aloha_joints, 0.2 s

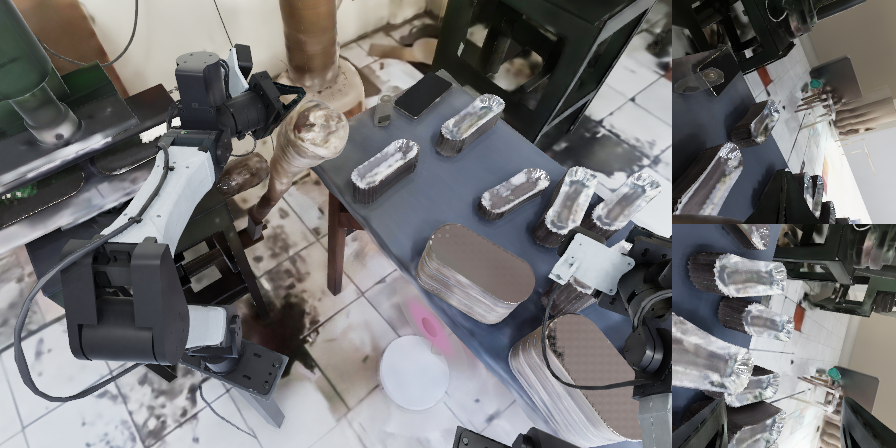R joints -3 47 51 -35 -1 -91, 288 -272 266, 86 -3 -52, 52 -2 86, 59. L joints 18 70 52 1 42 -53, 388 269 289, 88 -42 -23, 0 -47 88, 0. Camera -120 1 790, 49 19 -85, 36 -93 0
[0.319, 1.222, 0.900, 0.016, 0.739, -0.919, 0.00, -0.046, 0.818, 0.886, -0.606, -0.015, -1.581, 0.61]

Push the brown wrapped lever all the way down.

[0.144, 1.110, 0.720, 0.040, 0.652, -0.877, 0.00, -0.046, 0.818, 0.886, -0.606, -0.015, -1.581, 0.61]
